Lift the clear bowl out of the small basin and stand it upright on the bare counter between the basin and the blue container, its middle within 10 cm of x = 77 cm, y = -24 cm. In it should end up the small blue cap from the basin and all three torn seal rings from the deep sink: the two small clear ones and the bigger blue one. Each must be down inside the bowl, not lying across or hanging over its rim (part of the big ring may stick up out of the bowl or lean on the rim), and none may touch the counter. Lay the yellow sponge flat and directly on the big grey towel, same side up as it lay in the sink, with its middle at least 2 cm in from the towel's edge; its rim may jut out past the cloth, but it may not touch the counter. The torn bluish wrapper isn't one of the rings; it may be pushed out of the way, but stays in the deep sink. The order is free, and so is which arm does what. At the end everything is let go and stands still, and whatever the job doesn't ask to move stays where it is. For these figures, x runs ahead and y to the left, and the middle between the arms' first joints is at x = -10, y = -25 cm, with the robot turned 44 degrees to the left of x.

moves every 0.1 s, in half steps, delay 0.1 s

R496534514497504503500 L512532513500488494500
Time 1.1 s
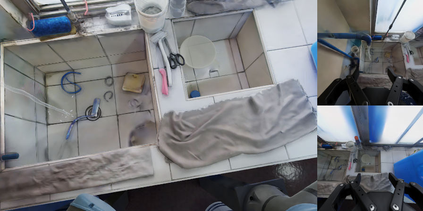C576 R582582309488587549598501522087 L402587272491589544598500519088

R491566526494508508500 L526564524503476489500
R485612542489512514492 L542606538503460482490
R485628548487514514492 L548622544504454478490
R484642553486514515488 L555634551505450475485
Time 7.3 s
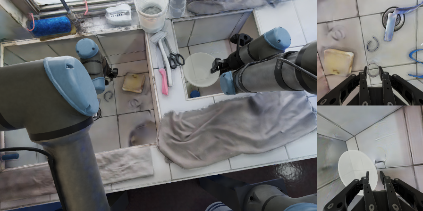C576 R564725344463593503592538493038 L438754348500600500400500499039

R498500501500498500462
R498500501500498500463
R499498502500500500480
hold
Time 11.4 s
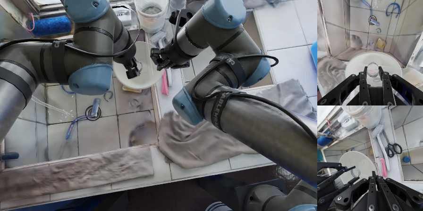C576 R502665323461592503592539493003 L483667323517598504472501596039

L508540498
L506520498
L503506497
L503504497
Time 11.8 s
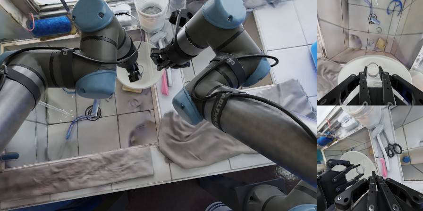C576 R502665323461592503592539493003 L484671323517598503472502596039

L505504496
L505504496
L503504497
hold
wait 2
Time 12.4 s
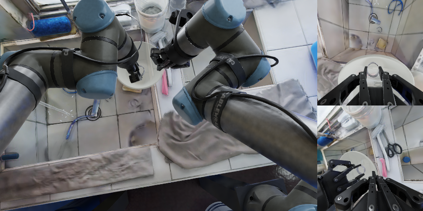C576 R502665323461592503592539493003 L484671323517598503472502596039

hold
L500500500500500500516
L500500500500500500516
L500500500501500502516
L500500500501500502510
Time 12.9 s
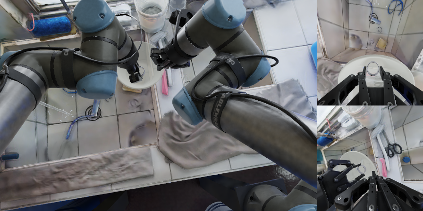C576 R502665323461592503592539493003 L484671323517598503472502596055

L498466499
L494432500
L479400498500496500500
L463396496500490500500
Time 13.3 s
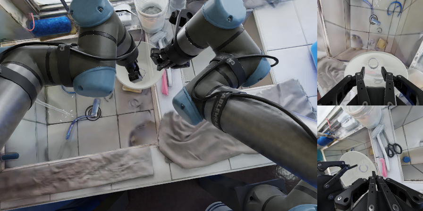C576 R502665323461592503592539493003 L483662323517599503471502596055

L416426485499468502500
L381460477497450505500
L362524478495446510500
L371560488492456515500
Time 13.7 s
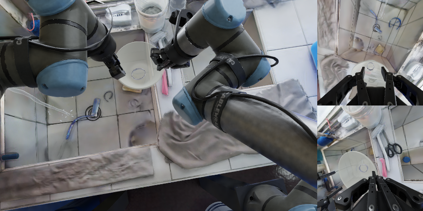C576 R502665323461592503592539493003 L465653319514599504448503585055

L409610502493468512500
L441634511494474508500
L467650516497480505500
L468650518497480505500
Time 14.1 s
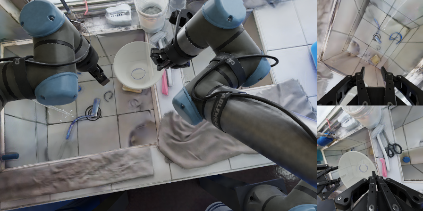C576 R502665323461592503592539493003 L452676320507600502434503575055

L468650518497480505500
L468650520497480505500
L470650517497482505500
L470650517499482504500
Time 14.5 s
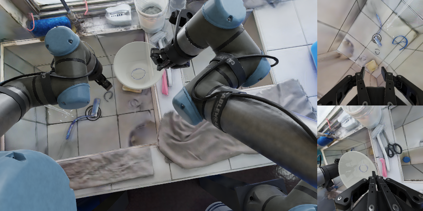C576 R502665323461592503592539493003 L447704324504600501425502566055

L470650517499480502500
L468650520499480504500
L470648519497480505500
L470648519497480505500
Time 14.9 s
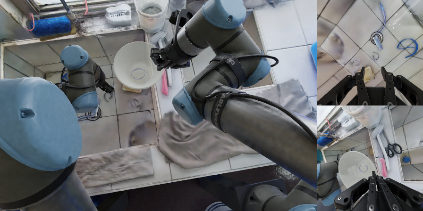C576 R502665323461592503592539493003 L442732327502600501417501556055

L475620516499484502500
L479596513499488502500
L487546506501494502500
L493520504
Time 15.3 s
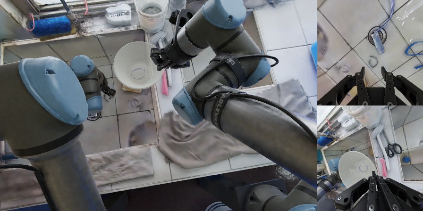C576 R502665323461592503592539493003 L439751329501600500413501549055

L496498501
L497498503
L497498503
L497498503
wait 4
L499524502
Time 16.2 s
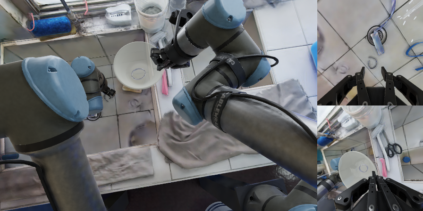C576 R502665323461592503592539493003 L438751329500600500413500549055

L499548504
L499560502
L500550500
L501540498
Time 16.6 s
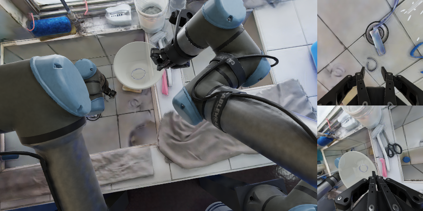C576 R502665323461592503592539493003 L438758330500600501413500549055

L501536498
L501522498
L501510498
L501502498498500501460
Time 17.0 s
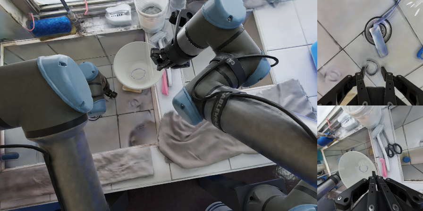C576 R502665323461592503592539493003 L438763330500600501413500549055

L501502498498500501460
L501500498498500501460
L502500499500500500463
L502484499500500500464
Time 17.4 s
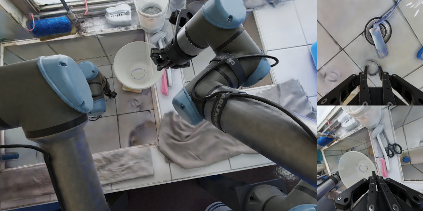C576 R502665323461592503592539493003 L438763330500600500413500549037

L502468499500500500464
L502452499
L500450500
L501468502
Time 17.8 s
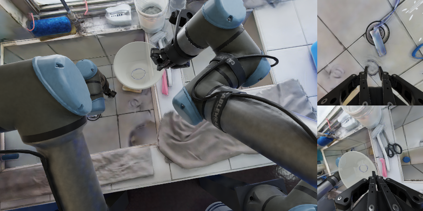C576 R502665323461592503592539493003 L438756330500600500413500549037

L501486502
hold
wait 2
L504464505502502499490
L508430512
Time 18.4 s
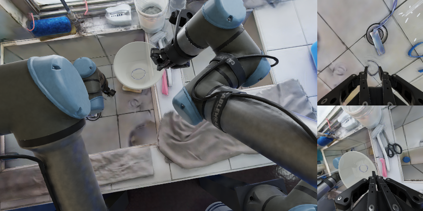C576 R502665323461592503592539493003 L438753330500600500413500549037

L513384521505502496490
L516366525507502496490
L516350526507504494490
L514352527507504496490
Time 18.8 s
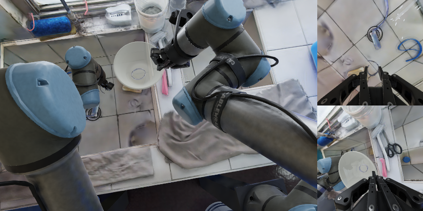C576 R502665323461592503592539493003 L440730334502600503414500550037

L516352526507504494490
L517352528507502496490
L516350526507502496490
L517350528507502496490
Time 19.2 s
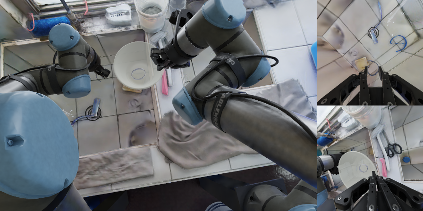C576 R502665323461592503592539493003 L443703339505600507415500552037

L521350523507504496490
L527352519507506496490
L541356505509506495490
L550358493511506495490
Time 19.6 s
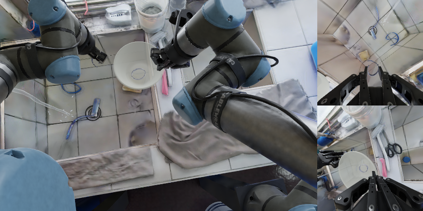C576 R502665323461592503592539493003 L447676342507599511416500554037

L567366478511508495490
L573372470512510497490
L594402451515516495490
L611430438519520492490
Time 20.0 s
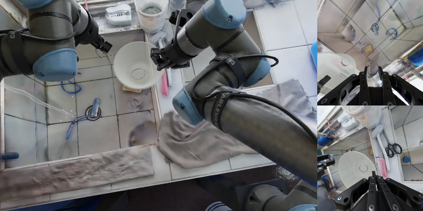C576 R502665323461592503592539493003 L460653337511598518420498559037

L617482432521526492490
L613514437519526492490
L582552459513520496490
L554564480508512498490
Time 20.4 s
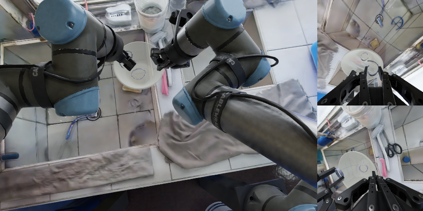C576 R502665323461592503592539493003 L481654325518594527429493571037

L525572499
L516572504
L509564508
L507560508
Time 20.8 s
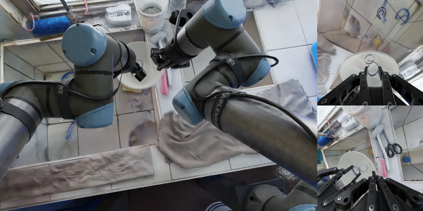C576 R502665323461592503592539493003 L484667326519594528431492572037

L504536505
L501518502
hold
hold
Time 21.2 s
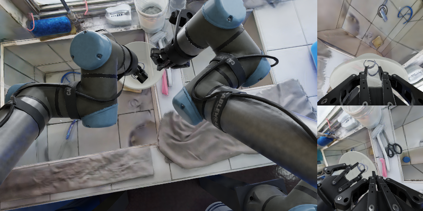C576 R502665323461592503592539493003 L484671327519594528431493572037

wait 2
L499500498500500500516
L499498498500500500516
L500498500500500500516
L500496500500500500510
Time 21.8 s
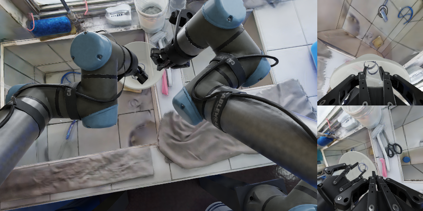C576 R501664323460592503592540493003 L485671326519594528431493572052

L495464497
L491430492
L476400490
L462398490
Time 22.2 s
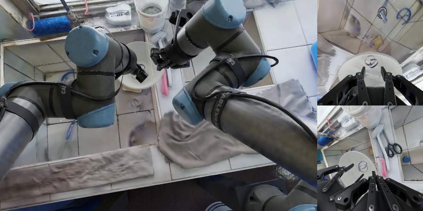C576 R502665323461592503592540493003 L482659325519594528431493572052

L415428500499502498484
L376462510499504496484
L353516518498508501478
L360544521499512504492
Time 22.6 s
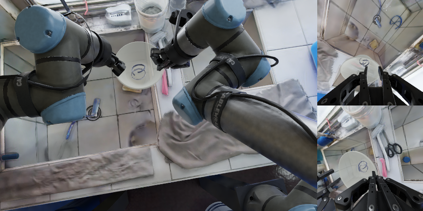C576 R502665323461592503592539493003 L464653326520594526433494574036

L381586521501518510493
L397610520503520512500
L412628520504522513500
L410628518502522514500
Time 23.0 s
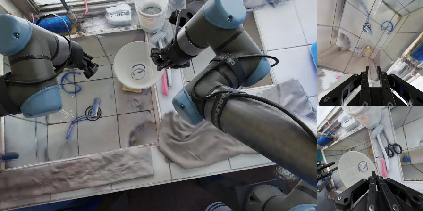C576 R502665323461592503592539493003 L444671330517595526443488581029

L410630518501526516500
L411630518501528518500
L412632520500532523500
L413630522500534523500
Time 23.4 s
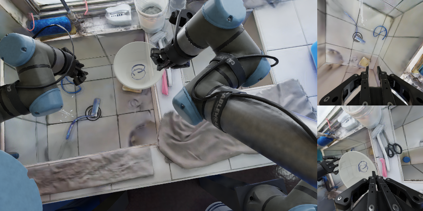C576 R502665323461592503592539493003 L428695333510596524460482590029

L414632521499540525500
L416632521497544526500
L418634518496550530500
L418634520495552531500
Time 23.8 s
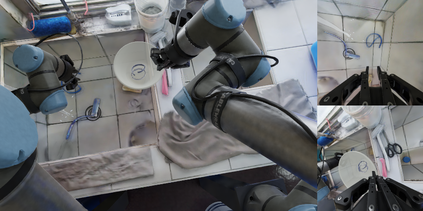C576 R502665323461592503592539493003 L411722338499598521494479598029

L420634519491556532500
L422634519489558533500
L436610515490550528500
L449588511492538521500
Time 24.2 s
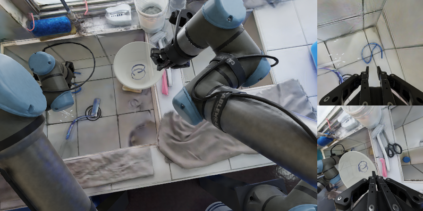C576 R502665323461592503592539493003 L399743341488598518528486595029

L473544506495518512500
L488520501497508505500
hold
hold
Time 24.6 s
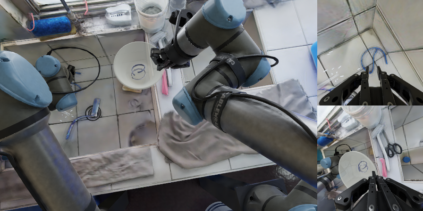C576 R502665323461592503592539493003 L396749342484597517537490592029

hold
hold
L498518507502498506500
L495538512506498513500
L494552514506498515500
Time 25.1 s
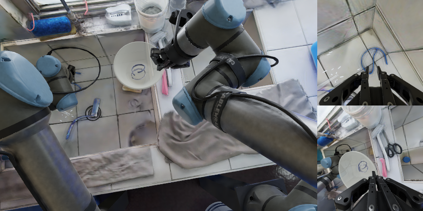C576 R502665323461592503592539493003 L395751343481596518536489593029

L495550512504500513500
L495540510502500508500
L495532506
L493526504
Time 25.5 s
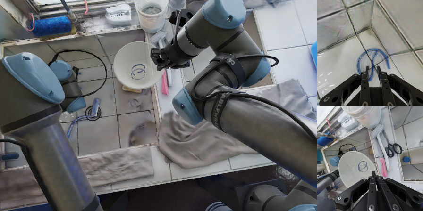C576 R502665323461592503592539493003 L394759345475595521537489592029

L493526504
L495516504
L498506501
L499500498500500500471
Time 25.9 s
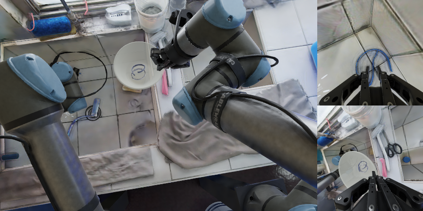C576 R502665323461592503592539493003 L393762345475595521537489592029

L499500498500500500471
L500498500500500500473
L500498500500500500489
hold
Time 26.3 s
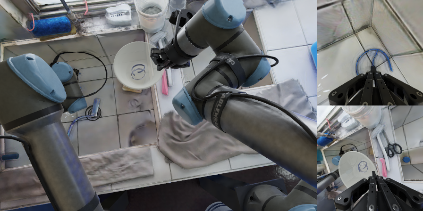C576 R502665323461592503592539493003 L393762345475595521537490592002

hold
L503482497494498502500
L508468491489498505498
L512454490485500506498
L514454490485502506498
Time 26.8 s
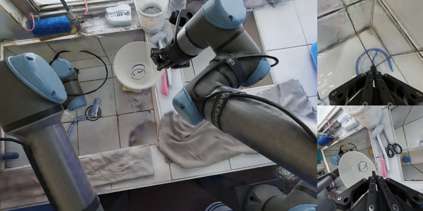C576 R502665323461592503592539493003 L394758344473595515536496593002

L507470496490500503498
L504486499
hold
hold
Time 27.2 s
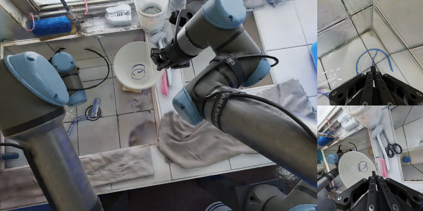C576 R502665323461592503592539493003 L395754343472595511536500593002

hold
L516468497498502501498
L531434493496504501498
L553392489494506502498
L561374488494506502498
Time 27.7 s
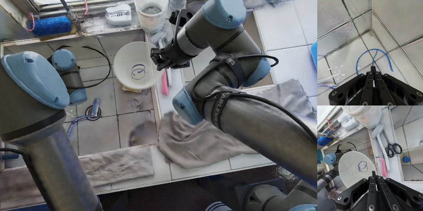C576 R502665323461592503592539493003 L400744342472595510538502592002

L567362486494508500498
L567362486492508500498
L568364484492508500498
L573366485494506500498
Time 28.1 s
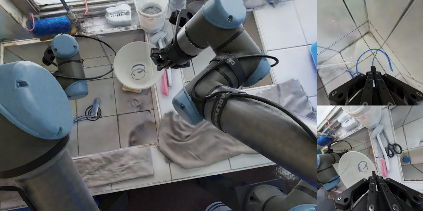C576 R502665323461592503592539493003 L412719339472596506543507590002

L574368482493506498498
L578368481493506496498
L579370479493506496498
L582370480494506495498
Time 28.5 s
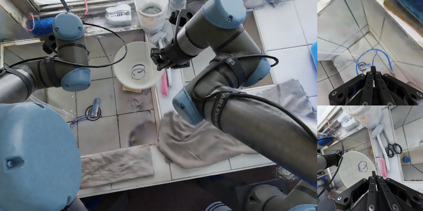C576 R502665323461592503592539493003 L426695335474596502546510588002

L585374477496506493498
L589374476495504491498
L591376475495504491498
L591376475495504491498
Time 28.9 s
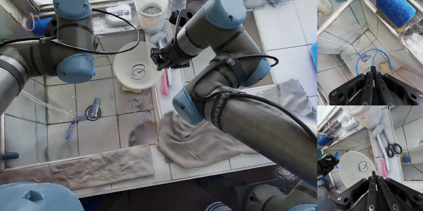C576 R502665323461592503592539493003 L442672331478598499549511586002

L592380473495504491498
L592380473495504489498
L600388472494504485498
L607392473493504483498
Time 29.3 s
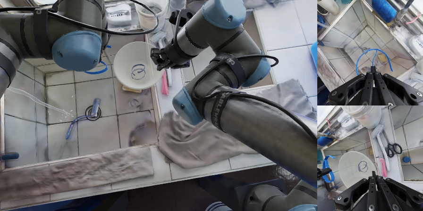C576 R502665323461592503592539493003 L458650326485599496552511585002

L623454478490500467498
L635510485487498456498
L613568494487496456498
L584582496490498467498
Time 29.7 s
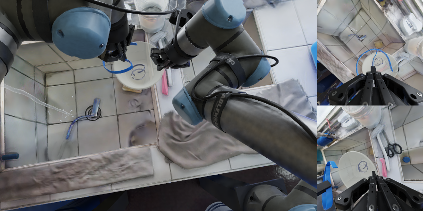C576 R502665323461592503592539493003 L481647322508599489553505584002

L542582500495498483498
L523570500497500490498
L506542500
L504520499
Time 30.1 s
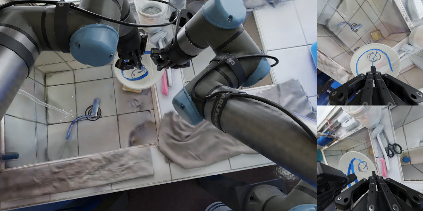C576 R502665323461592503592539493003 L487660322516598487553502585002

L500504500
hold
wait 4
R531490512496518495498 L498502501500500500514
R563480521491534490498 L499500502500500500512
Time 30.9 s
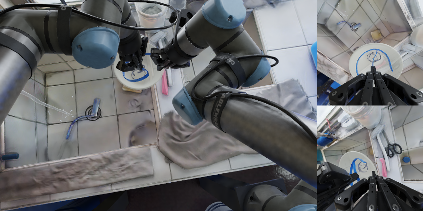C576 R502664324461592503592539491003 L487660322517598487553502585002

R605466538487558485498 L496500501500500500512
R627458548487568483500 L495502497
R644452557490578482492 L482474501500498500513
R500500500500500500493 L500500500500500500515
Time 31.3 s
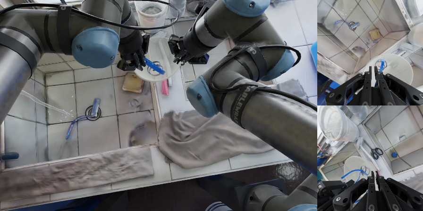C576 R514661327468595505589532466005 L488660323518598488554501584016

R500500500500500500500 L500500500500500500511
R506500505 L495500497
R482504497502496501495 L501510496
R491502497 L503510497
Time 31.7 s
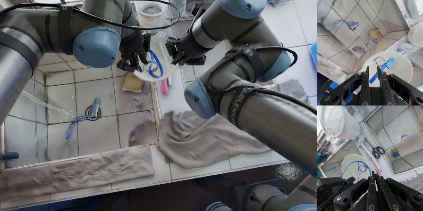C576 R514661327468595505589532466005 L489660323518598488553500584027

R493502498 L503508497
hold
hold
L497492503
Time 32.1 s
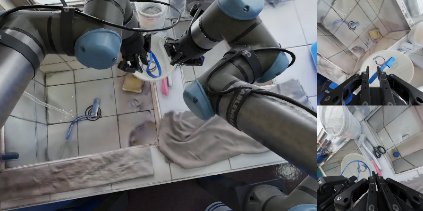C576 R513661326467594505588532466004 L489661323518598488553500584027

L494484508
L486464517
L478452519
L476446518
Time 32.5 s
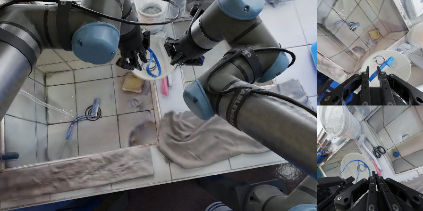C576 R513661327467594505588532466003 L487656325518598487554501584027

L477444515
L486464510
L493482506
L499496502
